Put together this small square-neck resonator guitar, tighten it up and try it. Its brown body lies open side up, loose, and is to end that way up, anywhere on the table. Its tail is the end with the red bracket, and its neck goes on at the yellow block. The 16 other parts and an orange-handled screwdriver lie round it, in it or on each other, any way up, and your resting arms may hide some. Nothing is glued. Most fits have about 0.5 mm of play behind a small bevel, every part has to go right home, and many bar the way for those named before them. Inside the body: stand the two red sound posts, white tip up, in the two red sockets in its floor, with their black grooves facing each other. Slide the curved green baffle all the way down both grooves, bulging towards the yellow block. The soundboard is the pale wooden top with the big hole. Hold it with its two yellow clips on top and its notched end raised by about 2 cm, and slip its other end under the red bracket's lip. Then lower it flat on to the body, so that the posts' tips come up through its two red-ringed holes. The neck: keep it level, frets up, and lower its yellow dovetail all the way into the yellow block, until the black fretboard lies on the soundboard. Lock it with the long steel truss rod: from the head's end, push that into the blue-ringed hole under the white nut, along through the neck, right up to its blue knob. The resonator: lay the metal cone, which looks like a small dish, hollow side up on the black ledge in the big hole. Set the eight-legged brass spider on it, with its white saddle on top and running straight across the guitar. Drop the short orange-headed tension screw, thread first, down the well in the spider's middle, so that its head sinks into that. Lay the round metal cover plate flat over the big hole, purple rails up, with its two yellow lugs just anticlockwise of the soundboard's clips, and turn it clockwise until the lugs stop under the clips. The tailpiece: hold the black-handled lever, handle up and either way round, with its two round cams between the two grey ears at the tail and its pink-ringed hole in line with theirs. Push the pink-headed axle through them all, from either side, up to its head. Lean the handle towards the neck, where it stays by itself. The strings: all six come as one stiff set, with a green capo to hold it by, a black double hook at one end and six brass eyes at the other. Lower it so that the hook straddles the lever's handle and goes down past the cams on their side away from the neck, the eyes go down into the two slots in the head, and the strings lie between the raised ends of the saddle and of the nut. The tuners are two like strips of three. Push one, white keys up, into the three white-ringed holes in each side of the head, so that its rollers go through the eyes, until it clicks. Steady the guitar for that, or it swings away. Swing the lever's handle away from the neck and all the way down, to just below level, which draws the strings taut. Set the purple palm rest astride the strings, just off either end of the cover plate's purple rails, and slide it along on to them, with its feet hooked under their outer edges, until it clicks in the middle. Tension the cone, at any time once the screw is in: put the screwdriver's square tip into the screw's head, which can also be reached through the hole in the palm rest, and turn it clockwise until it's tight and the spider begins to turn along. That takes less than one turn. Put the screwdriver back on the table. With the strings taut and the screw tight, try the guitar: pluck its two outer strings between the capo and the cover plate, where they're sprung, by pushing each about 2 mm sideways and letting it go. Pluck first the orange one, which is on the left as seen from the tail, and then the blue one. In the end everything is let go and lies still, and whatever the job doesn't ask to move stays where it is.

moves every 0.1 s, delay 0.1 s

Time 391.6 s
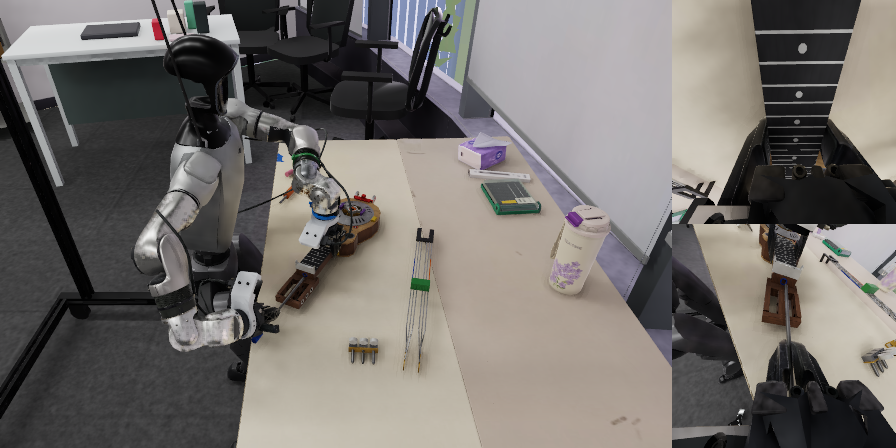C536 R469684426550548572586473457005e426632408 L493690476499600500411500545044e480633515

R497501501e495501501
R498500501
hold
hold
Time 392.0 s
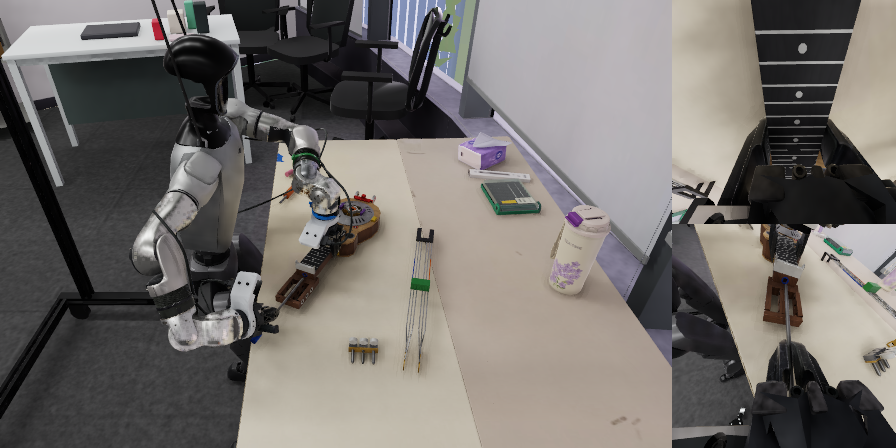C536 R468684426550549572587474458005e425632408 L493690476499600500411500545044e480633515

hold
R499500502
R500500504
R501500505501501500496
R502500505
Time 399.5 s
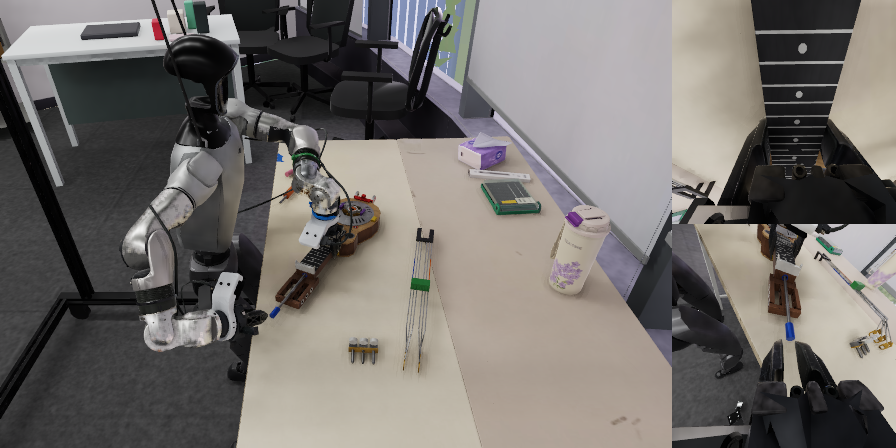C536 R463682421556549566583468454014e421630409 L493690476500600500411500545044e480633515

R501509494500502502500
R502509494500502502500e494511503
R502509495500502502500e494511503
R502505495
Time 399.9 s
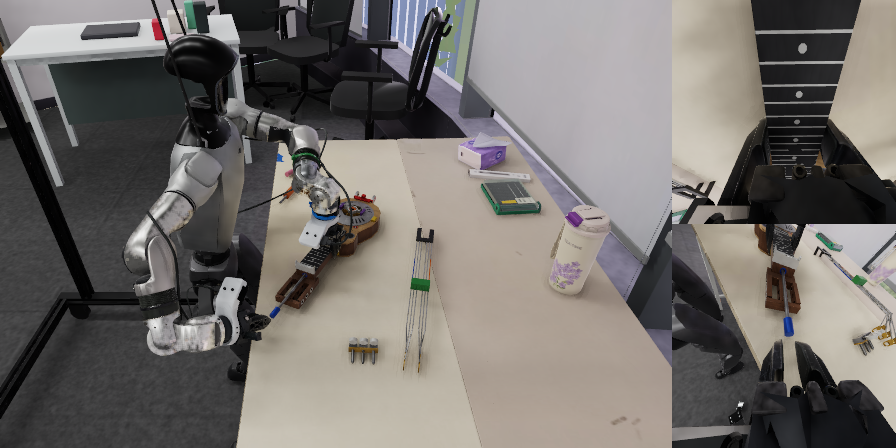C536 R464684420557549566582470452014e421633409 L493690476500600500411500545044e480633515

R500503496
R498502498
R499501498
R499501499
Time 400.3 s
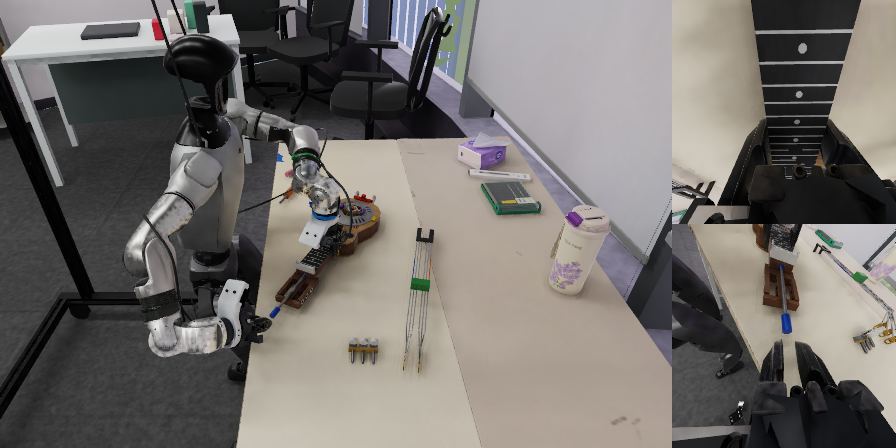C536 R465685420557550566582470452014e420635410 L493690476500600500411500545044e480633515

R498501499
R498501499
hold
hold
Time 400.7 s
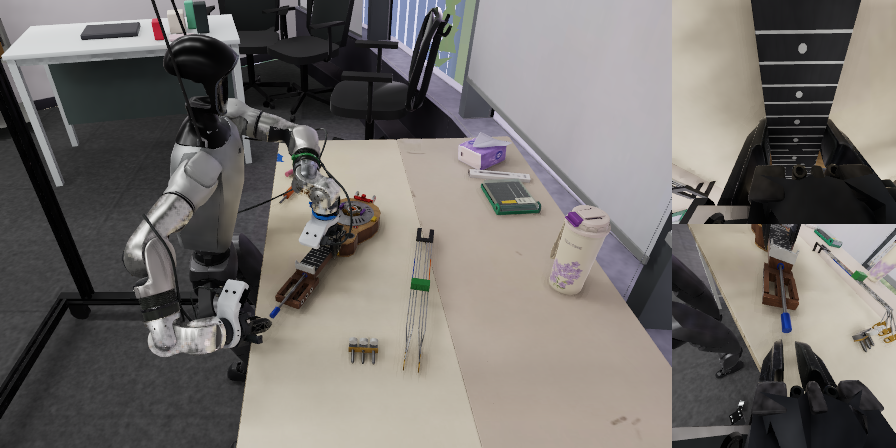C536 R464685419557550565582470452014e420634410 L493690476500600500411500545044e480633515

hold
R502500505500501500492
R504500510500501500492
R505500514
R507500515
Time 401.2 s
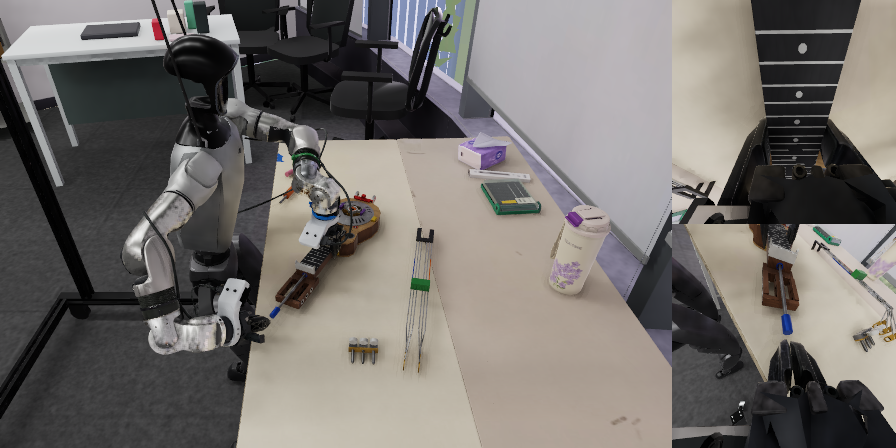C536 R465685421558550564581470450003e420632409 L493690476500600500411500545044e480633515

R508500516
R508499519
R509498520
R510498521
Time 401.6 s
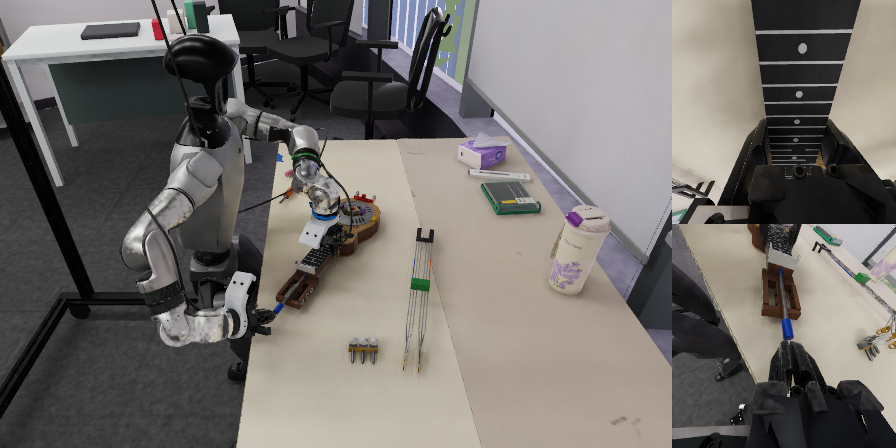C536 R468685426558551564581470450002e421629409 L493690476500600500411500545044e480633515

R510497522
R510498521
R510498522
R510499522
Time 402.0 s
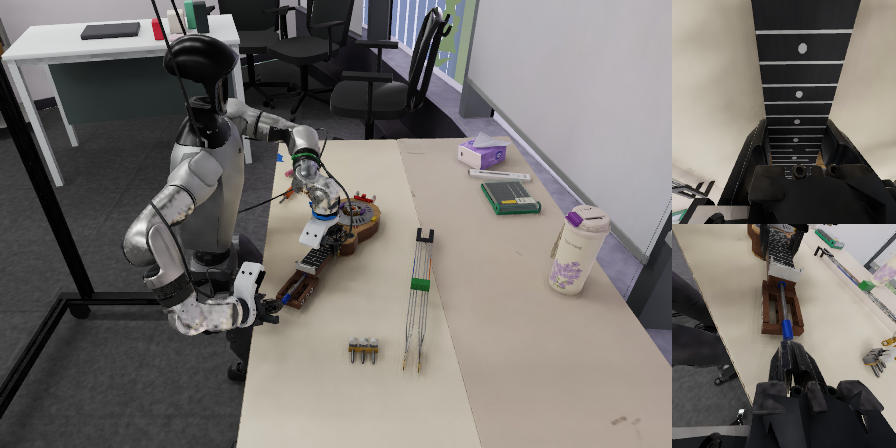C536 R471685433558551564581470450002e423626408 L493690476500600500411500545044e480633515

R510498522
R509499521
R509499521
R510498521
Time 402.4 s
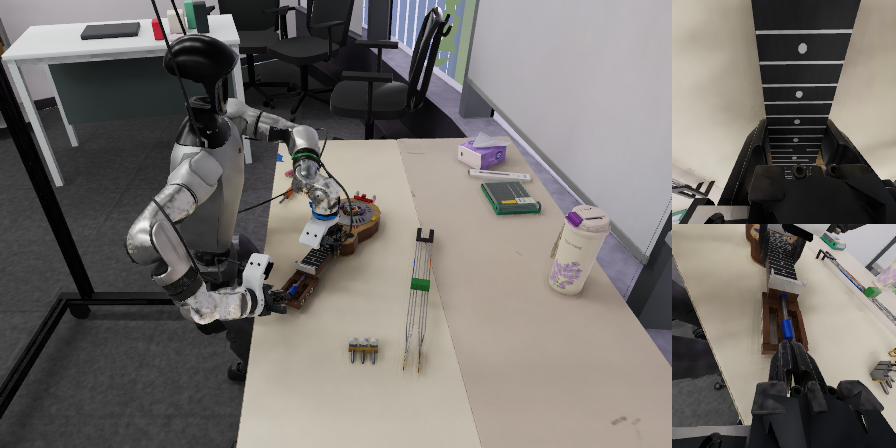C536 R474685439558551564581471450002e425625408 L493690476500600500411500545044e480633515

R506499515
R504499513e499504500
R504500512
R505498513
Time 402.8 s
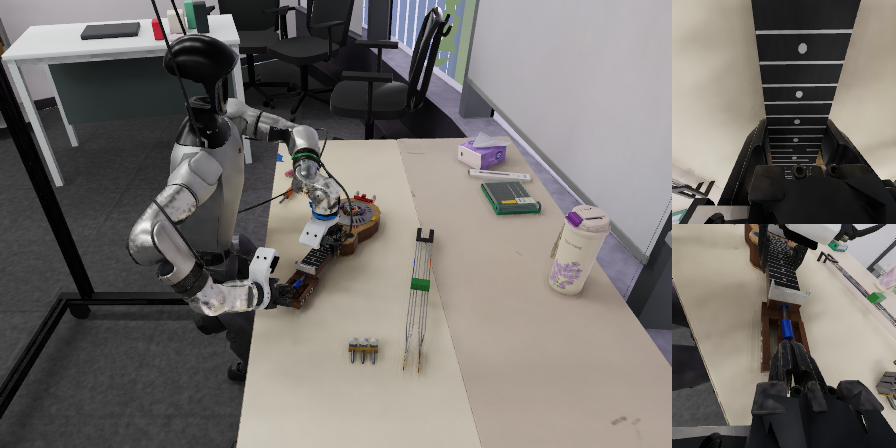C536 R476685443558551563581471449002e425626408 L493690476500600500411500545044e480633515

R505498512
R504498511
R504498511
R503498511
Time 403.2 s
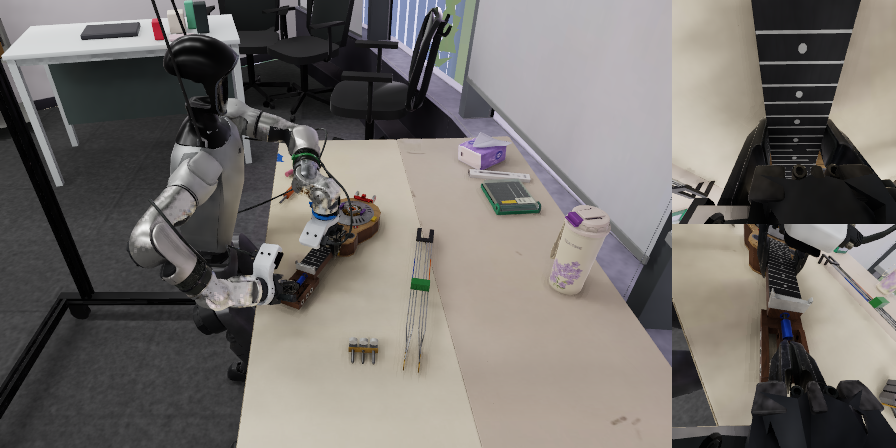C536 R478685446558551563581470450002e425627408 L493690476500600500411500545044e480633515

R503498511
R503498509
R501498507
R500498505
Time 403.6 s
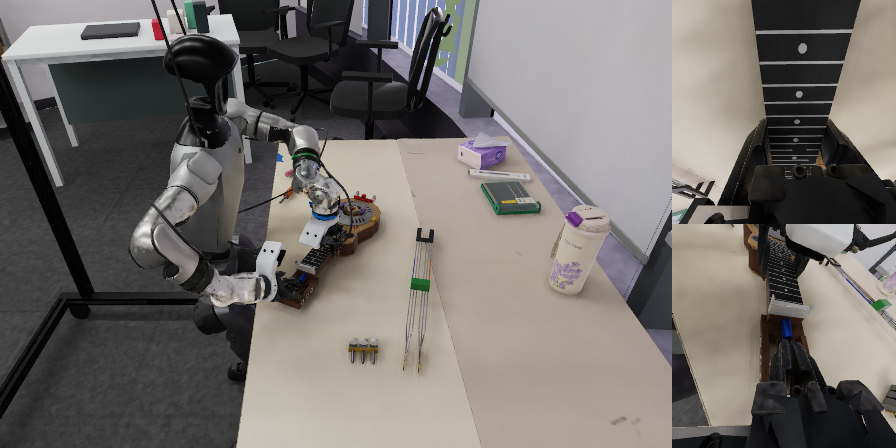C536 R479685447558552563581471450002e426627408 L493690476500600500411500545044e480633515

R500497505
R500497505
R500497505
R500497505
R500497505
R500497504
R500497504
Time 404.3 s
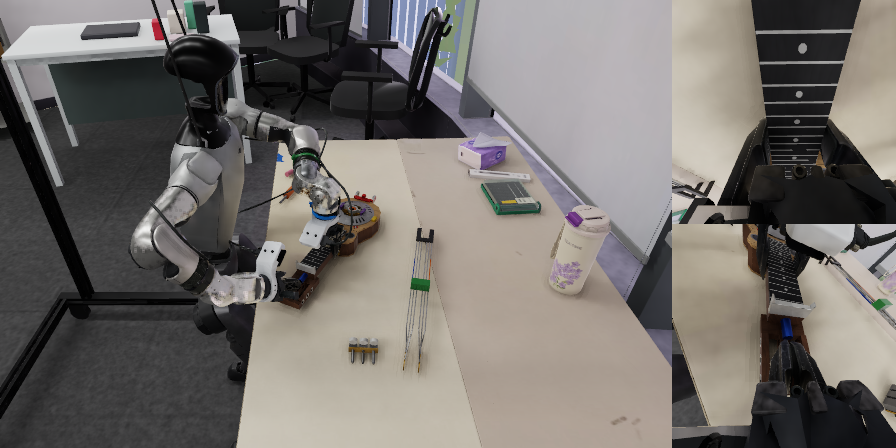C536 R479685447558552563581470450002e426627408 L493690476500600500411500545044e480633515

R498494500
R496491495
R495489491
R498490485
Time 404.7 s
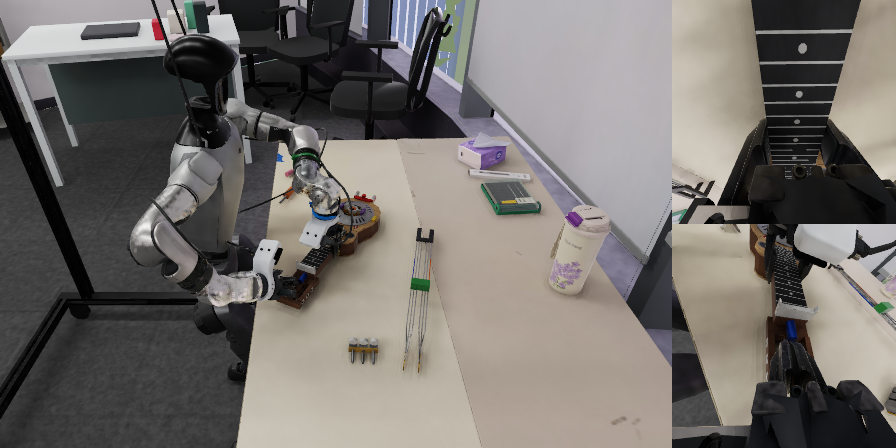C536 R476683447556551565583472452002e426625408 L493690476500600500411500545044e480633515

R501492489
R504495494
R504498497
R503500496
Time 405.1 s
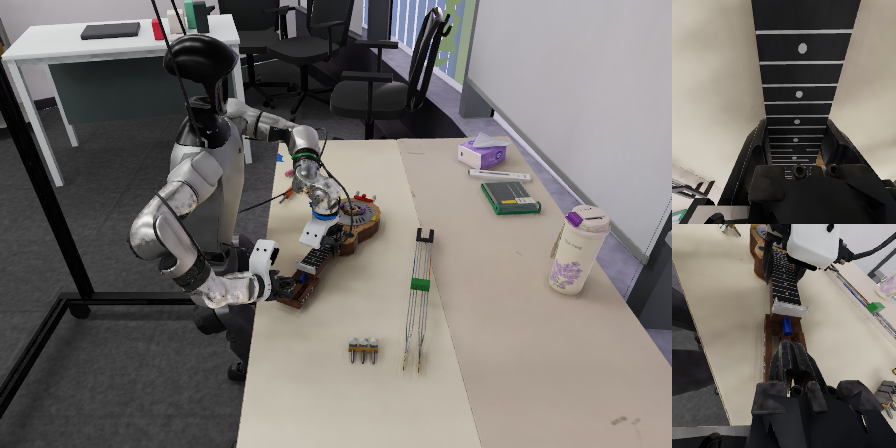C536 R476681445556550565582471452002e427622408 L493690476500600500411500545044e480633515

R502500496
R502500496
R501500498
hold
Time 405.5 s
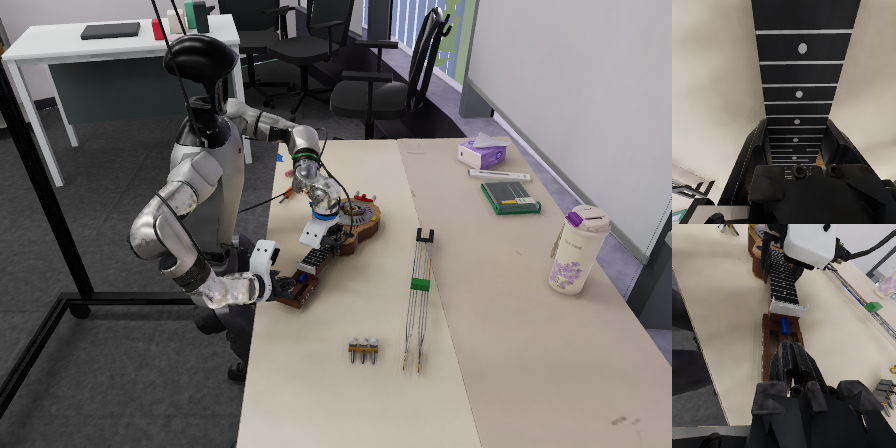C536 R476681444557550565582470451002e427622408 L493690476500600500411500545044e480633515

hold
hold
L500500500500500500515
L500500500500500500515
